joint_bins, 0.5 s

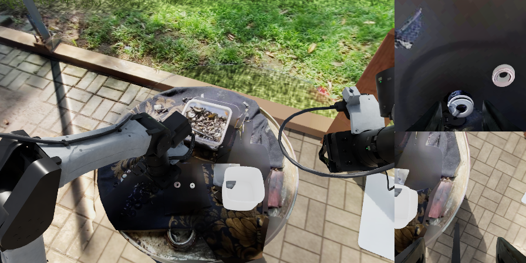R joints 5 76 88 -78 0 -4, 280 -282 258, 41 5 -91, 16 -99 2, 59. L joints -36 115 80 -56 0 1, 294 95 23, -1 0 -100, -60 -80 0, 35. Camera 19 -24 696, 55 4 -83, 8 -100 0

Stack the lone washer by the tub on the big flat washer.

128 128 128 128 128 128 156 128 121 141 107 127 126 90
